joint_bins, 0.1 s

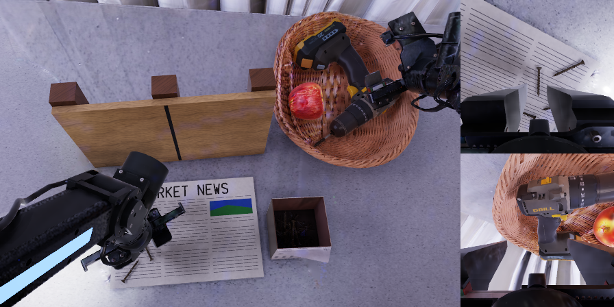R joints -9 128 98 -21 -10 -31, 570 -313 128, 63 9 -77, -36 91 -19, 83. L joints -22 109 56 -37 1 -52, 275 139 36, -1 0 -100, -50 86 1, 25. Camera 143 0 709, 42 -1 -91, -1 -100 1

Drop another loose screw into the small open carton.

128 128 128 128 128 128 255 128 129 129 128 128 127 78
